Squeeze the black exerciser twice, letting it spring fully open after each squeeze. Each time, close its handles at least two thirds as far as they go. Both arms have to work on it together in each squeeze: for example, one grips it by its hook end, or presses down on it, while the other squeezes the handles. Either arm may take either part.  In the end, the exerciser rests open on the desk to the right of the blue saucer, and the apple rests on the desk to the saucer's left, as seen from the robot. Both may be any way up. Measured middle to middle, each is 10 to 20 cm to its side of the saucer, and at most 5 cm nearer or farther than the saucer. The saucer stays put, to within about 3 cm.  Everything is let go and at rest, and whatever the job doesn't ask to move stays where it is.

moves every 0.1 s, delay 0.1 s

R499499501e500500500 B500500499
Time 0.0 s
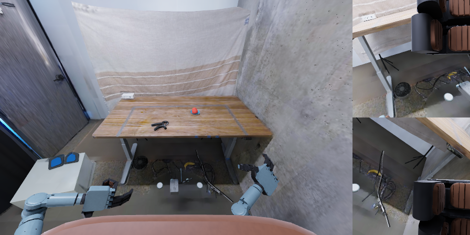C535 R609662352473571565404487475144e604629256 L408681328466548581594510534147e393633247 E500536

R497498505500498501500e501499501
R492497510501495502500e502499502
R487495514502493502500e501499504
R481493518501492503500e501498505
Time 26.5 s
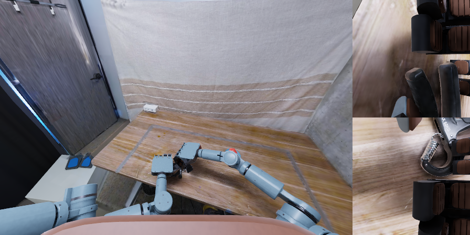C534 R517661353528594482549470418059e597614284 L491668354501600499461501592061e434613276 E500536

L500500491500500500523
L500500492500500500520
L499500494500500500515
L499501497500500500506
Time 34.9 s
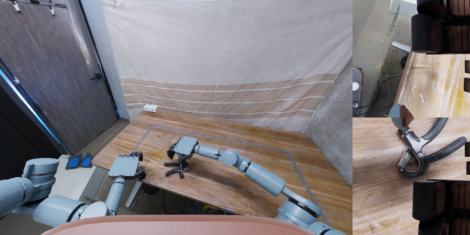C534 R508648354517598490548482414086e598612285 L453648340501600499460501592090e391603294 E500536

R477501501505508509500e487509488
R481501502505511508500e487510486
R485504500505512507500e487509485
R491507501505512504500e491506488
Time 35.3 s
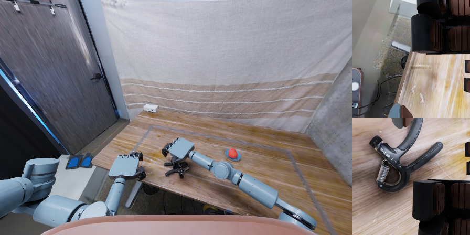C534 R498648355504600497538496408086e592617279 L453648340501600499460501592090e391603294 E500536

R496515498501515504500e488507485
R502512499501515502500e488507485
R504512497500513501500e490506487
R505512496500511500500e491505488
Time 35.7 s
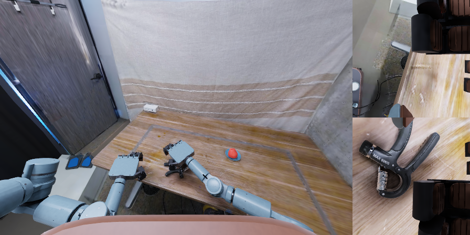C534 R498652356499600501517501401086e588619273 L453648340501600499460501592090e391603294 E500536

R506510496499509499500e493504490
R505508495499507500500e495502493
R503505497500504500500e497501496
R501502499e499500498
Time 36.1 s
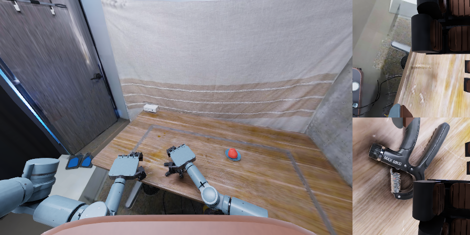C534 R501656355500600501504501400086e585621270 L453648340501600499460501592090e391603294 E500536

hold
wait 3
R499505498
R499511496499499501500
R500510497
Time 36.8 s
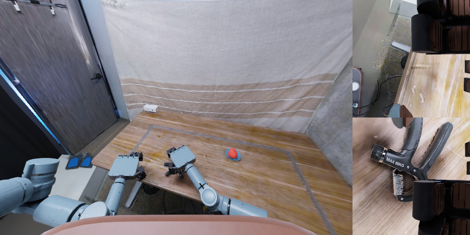C534 R500658354499600500503500400086e584621269 L453648340501600499460501592090e391603294 E500536

R501510500
R500513500
R501508501
R501507501
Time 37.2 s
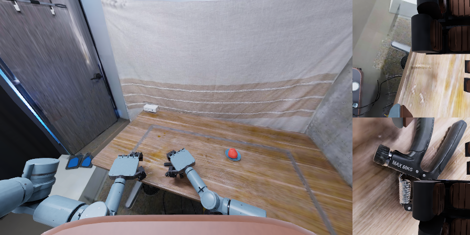C534 R500663353499600499504499400086e584621270 L453648340501600499460501592090e391603294 E500536

R500511500
R501511500
R501508500
R500504502500500499475
